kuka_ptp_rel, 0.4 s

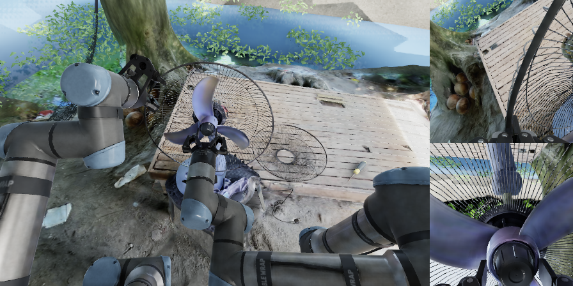R joints -3 -86 -119 -35 7 239, 421 60 547, 99 1 -10, -1 100 0, 59. L joints -82 -63 -100 -60 84 41, 462 249 646, 74 0 -68, -40 -81 -43, 3. Camera -55 1 1068, 63 4 -77, 8 -100 1

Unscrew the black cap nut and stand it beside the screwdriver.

R: PTP_REL {A1 0.23, A2 0.19, A3 0.10, A4 -1.68, A5 -0.12, A6 -1.08}
R: GRIP(26.7)
L: GRIP(0.0)
